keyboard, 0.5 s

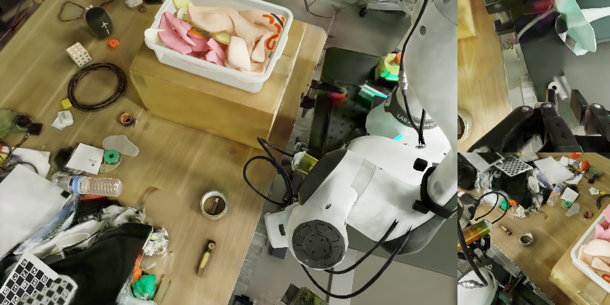R 196 742 178, 25 90 37, 84 -1 -54, 22. Camera 1033, 0 92 39, 100 0 0

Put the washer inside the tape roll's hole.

-
